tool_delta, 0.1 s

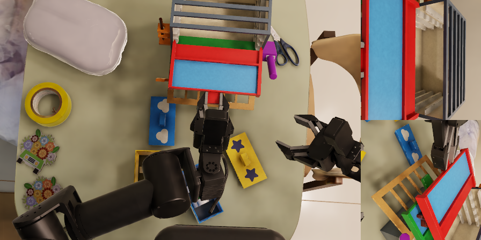R 251 966 191, -66 57 49, 60 1 80, 68. L 77 957 265, 8 42 90, 100 0 -9, 28. Camera 1168, 0 97 22, 100 0 0

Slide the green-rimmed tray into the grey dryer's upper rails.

R504500511493502503484 L494477492500500500472
